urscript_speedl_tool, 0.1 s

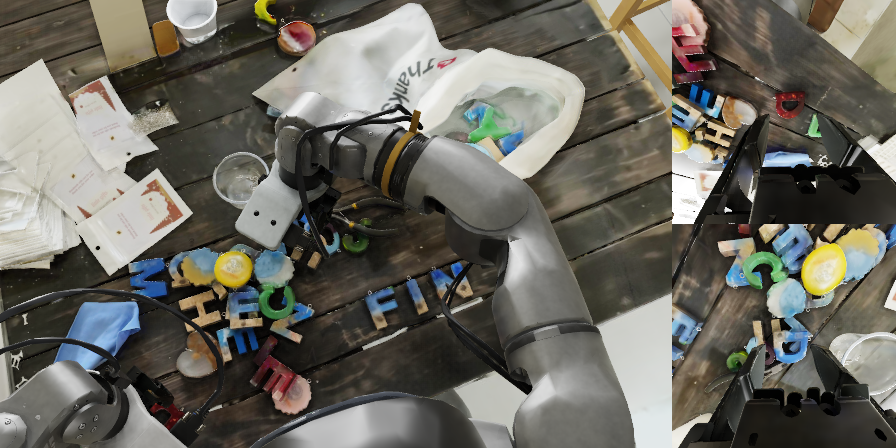R -49 659 221, -13 97 -22, -86 1 52, 50. L -199 641 -5, 8 99 -8, -64 -1 -77, 51. Camera 701, 0 95 32, 100 0 0

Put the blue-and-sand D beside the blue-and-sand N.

speedl(in_tool([-0.010, 0.007, 0.035, 0.00, 0.00, 0.00]), a=5) # right
rq_move(98) # right
speedl(in_tool([0.000, 0.000, 0.000, 0.00, 0.00, 0.00]), a=5) # left
rq_move(95) # left
